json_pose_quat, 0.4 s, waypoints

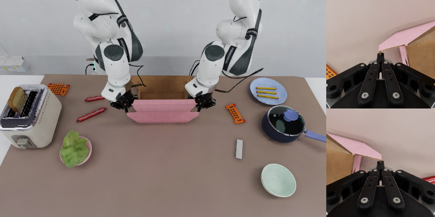R 485 -197 91, 1 0 -100, 28 -96 0, 3. L 474 154 89, 0 0 -100, -27 -96 0, 3. Camera 1052 -32 900, -58 1 -81, 0 100 2
{"right": {"position": [0.485, -0.197, 0.091], "rotation": [0.000, -0.990, -0.144, -0.007], "gripper": 0.003}, "left": {"position": [0.474, 0.154, 0.089], "rotation": [0.002, -0.990, 0.138, -0.002], "gripper": 0.003}}

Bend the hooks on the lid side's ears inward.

{"right": {"position": [0.474, -0.188, 0.087], "rotation": [-0.004, -1.000, 0.028, -0.003], "gripper": 0.000}, "left": {"position": [0.464, 0.147, 0.088], "rotation": [0.002, -0.999, -0.051, -0.002], "gripper": 0.000}}
